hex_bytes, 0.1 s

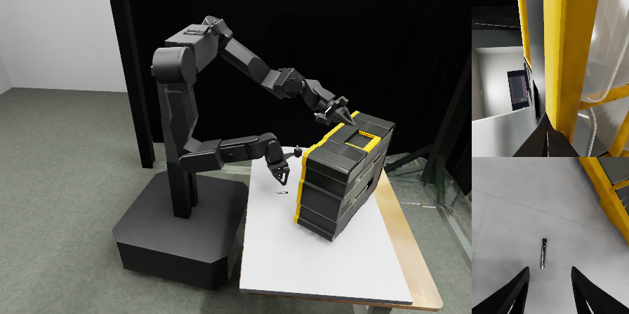R 180 815 1034, 32 94 -10, 18 -17 -97, 47. L 417 579 1059, 72 34 -60, -26 94 22, 0. Base. Camera 888, 0 56 83, 100 0 0

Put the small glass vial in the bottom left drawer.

7F081483782D7D98228858008008008067FE7F3FFF800800800
